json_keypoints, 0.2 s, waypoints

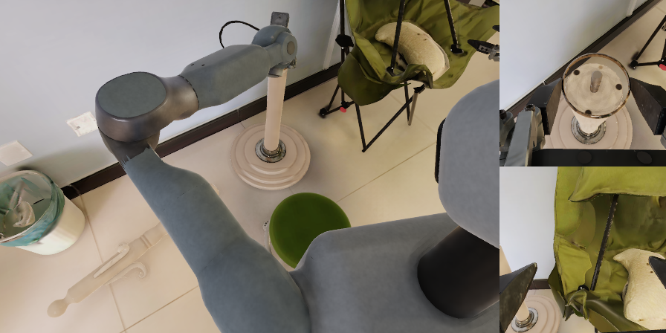R 541 -442 693, 89 38 -23, 40 -92 1, 101. L 712 25 521, 66 -24 -71, -34 -94 1, 63. Camera -21 238 1147, 51 -8 -86, -16 -99 0
{"right": {"points": [433.9, -488.2, 721.1, 517.3, -386.6, 692.6, 565.3, -498.1, 694.2]}, "left": {"points": [632.8, 53.9, 605.9, 698.4, -14.5, 521.3, 726.4, 63.7, 520.6]}}

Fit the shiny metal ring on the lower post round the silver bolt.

{"left": {"points": [632.9, 54.6, 602.9, 700.2, -8.9, 518.2, 724.8, 60.1, 517.7]}}
